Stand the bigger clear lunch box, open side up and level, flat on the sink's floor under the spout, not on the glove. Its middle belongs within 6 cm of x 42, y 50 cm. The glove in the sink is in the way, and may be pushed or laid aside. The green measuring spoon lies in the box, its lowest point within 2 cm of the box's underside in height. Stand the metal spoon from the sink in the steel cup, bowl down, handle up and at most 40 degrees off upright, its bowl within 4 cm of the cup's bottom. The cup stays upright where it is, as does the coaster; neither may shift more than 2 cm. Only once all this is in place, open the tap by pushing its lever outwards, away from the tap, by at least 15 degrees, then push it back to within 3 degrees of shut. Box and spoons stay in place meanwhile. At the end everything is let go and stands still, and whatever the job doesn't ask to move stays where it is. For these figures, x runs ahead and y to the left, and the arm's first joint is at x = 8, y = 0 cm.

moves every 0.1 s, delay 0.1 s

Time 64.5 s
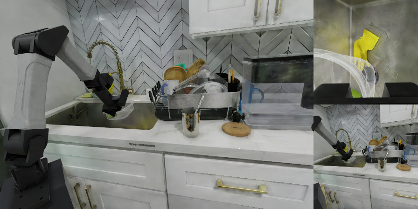C518 R437577451528584546483551416012

R476523513500499506490
R476520515501500506490
R477518520502500505490
R473524523502500505490
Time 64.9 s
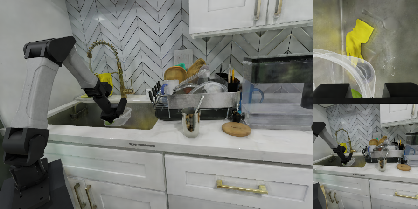C518 R431587454523587544481548414012

R476520516501499504490
R476522515501499505490
R476522518502500505490
R473525522502500505490
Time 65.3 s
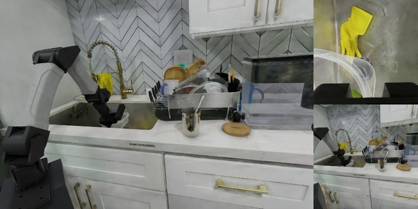C518 R425597458520588543481547414012

R475520515501499504490
R474521514501499504490
R474522517501499505490
R472526521501499505490
